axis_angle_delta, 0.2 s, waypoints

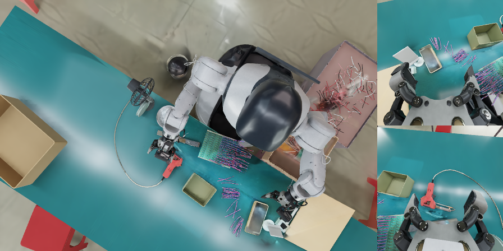R 423 -264 200, 85 8 -52, 11 -99 3, 118. L 354 338 217, 78 -23 -58, -28 -96 1, 121. Camera 287 -180 1649, -6 -3 -100, -51 86 0

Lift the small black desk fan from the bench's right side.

right position: -3.6 -1.2 -0.1; rotation: -0.04 -0.93 -0.37 4.0; gripper: 11.1
